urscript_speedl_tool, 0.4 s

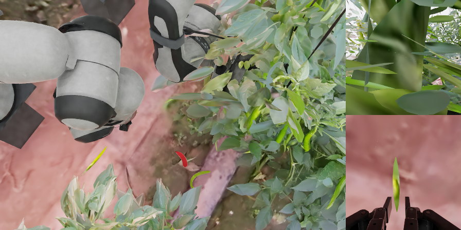R -142 1408 349, 6 97 23, 17 -24 96, 25. L 294 941 254, 84 -11 -53, -45 41 -79, 9. Camera 1431, 0 97 23, 100 0 0

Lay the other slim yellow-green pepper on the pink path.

speedl(in_tool([0.001, 0.000, -0.001, 0.00, 0.00, 0.00]), a=5) # right
rq_move(183) # right
speedl(in_tool([0.000, 0.000, 0.000, 0.00, 0.00, 0.00]), a=5) # left
rq_move(254) # left
